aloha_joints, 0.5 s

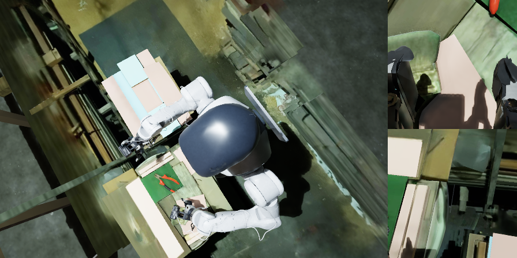R joints -88 -75 91 -127 -73 2 63, 465 -238 230, 83 13 -54, 14 -99 -3, 120. L joints 81 -49 -69 -108 53 -24 -51, 398 188 98, 41 -46 -79, -77 -64 -3, 66. Camera 175 -4 1297, -9 -14 -99, -84 55 0
[1.419, -0.861, -1.209, -1.890, 0.932, -0.419, -0.898, 0.55, -1.538, -1.314, 1.588, -2.221, -1.279, 0.034, 1.099, 1.00]

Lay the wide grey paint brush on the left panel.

[1.636, -0.752, -1.414, -1.905, 0.903, -0.446, -0.745, 0.58, -1.538, -1.314, 1.588, -2.221, -1.279, 0.034, 1.099, 1.00]
